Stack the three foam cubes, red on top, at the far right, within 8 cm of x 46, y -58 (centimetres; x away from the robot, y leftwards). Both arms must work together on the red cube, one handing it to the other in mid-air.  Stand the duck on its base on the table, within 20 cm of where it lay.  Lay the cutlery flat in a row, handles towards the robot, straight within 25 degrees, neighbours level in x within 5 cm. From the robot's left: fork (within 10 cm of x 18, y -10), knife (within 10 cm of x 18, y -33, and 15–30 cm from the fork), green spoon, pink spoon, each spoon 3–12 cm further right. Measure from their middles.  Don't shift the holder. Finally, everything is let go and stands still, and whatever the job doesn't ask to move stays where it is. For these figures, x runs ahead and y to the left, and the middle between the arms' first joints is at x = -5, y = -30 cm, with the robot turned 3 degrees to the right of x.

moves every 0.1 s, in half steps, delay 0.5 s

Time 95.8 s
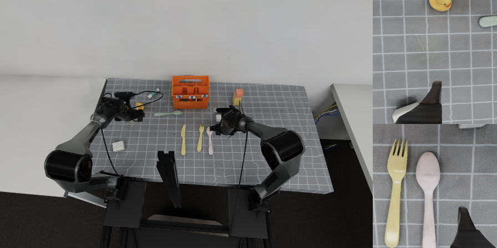C560 R551721361500597522600501496033 L446701373510594532599492490070

R549468488508498503500 L561512509492504501500
R549470484510498501500 L560514503492502503500
R557466481512498501500 L568516500492502503500
R568462474514500499500 L580518499492502503500
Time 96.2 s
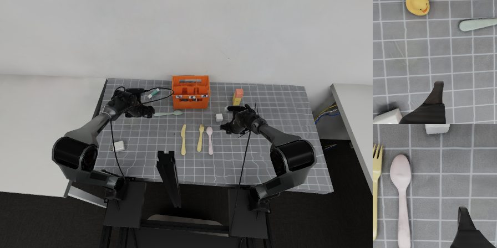C560 R562716361498597526600503495033 L457702376512595528599491489064

R549470482512498499500 L560516499492502503500
R546472476514498497500 L562518495494502504494
R551470467516498495500 L567520490494502504494
R561466463519498492500 L579524485492504505500
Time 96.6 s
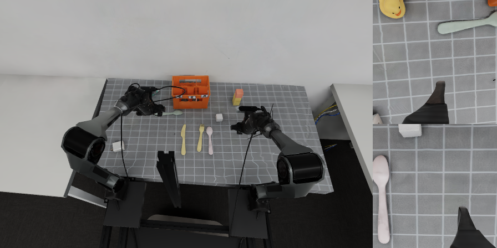C560 R573712358498595531600503495033 L468703378512596525599491488064

R544470474516498495500 L559520489494502503500
R519480488510498497500 L559520485494502504500
R502488500506498499500 L567522480494502504500
R496492502 L578526475495502506500
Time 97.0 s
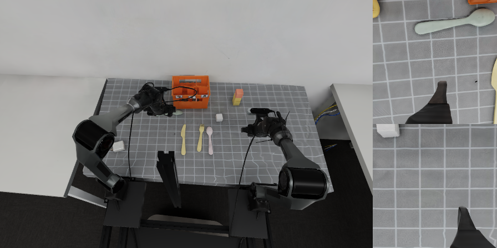C560 R583708353501593537600501495033 L479705378511597522599492487059

R496492502 L556522479496502504500
R496492502 L554524475496502504493
R496492502 L560524471497502506493
R496492502 L573528466497502506500
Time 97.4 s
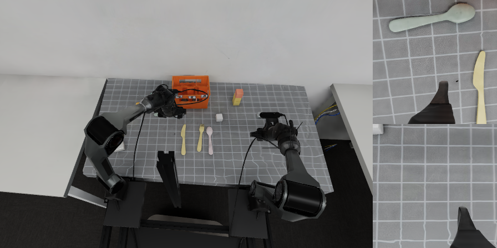C560 R589705350503591542600498495033 L490707376510598520599493486059

R496492502 L554524471497502506500
R496494502 L550526470
R498496500 L555528465
L565530458499502506500
